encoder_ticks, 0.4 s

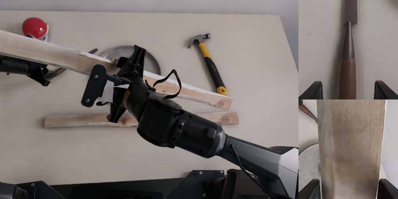R joints 61 87 -89 -36 61 0, 260 16 352, 70 32 -64, 71 -38 59, 49. L joints 8 120 -71 -49 42 96, 438 260 56, 32 -45 -83, -78 -63 4, 44. Camera -8 1 854, 37 -11 -92, -6 -99 9
2741,3039,1041,1636,2737,2051,49,2142,3418,1241,1486,2531,3139,44

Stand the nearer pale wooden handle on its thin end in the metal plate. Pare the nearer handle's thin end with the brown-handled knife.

2711,3098,1125,1759,2765,1936,7,2144,3407,1236,1478,2540,3142,45
